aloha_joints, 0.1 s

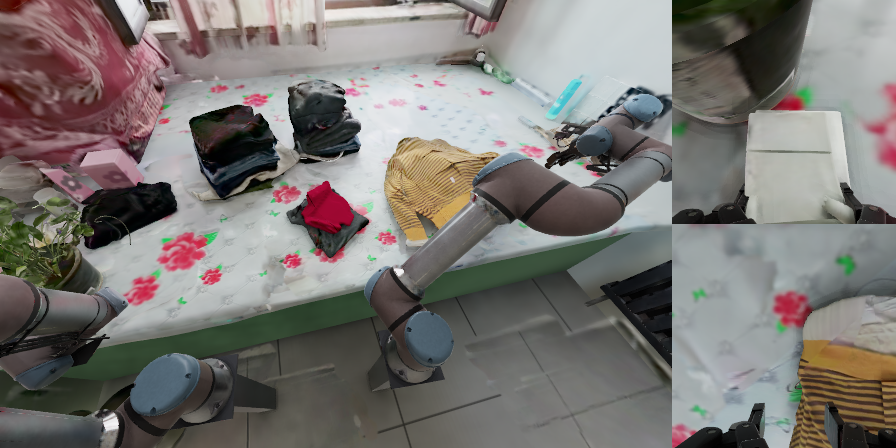R joints 23 -42 43 -105 -73 -67, 530 -1025 223, 36 -12 -92, -2 99 -13, 51. L joints 137 -81 142 -174 -99 -148, 242 698 34, 37 18 -91, 25 -96 -9, 68. Camera -110 -63 844, 61 -9 -79, -15 -99 0
[2.387, -1.414, 2.478, -3.044, -1.729, -2.582, 0.78, 0.398, -0.736, 0.743, -1.832, -1.283, -1.170, 0.58]

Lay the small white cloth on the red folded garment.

[2.387, -1.418, 2.478, -3.038, -1.731, -2.583, 0.33, 0.398, -0.736, 0.743, -1.832, -1.283, -1.170, 0.58]
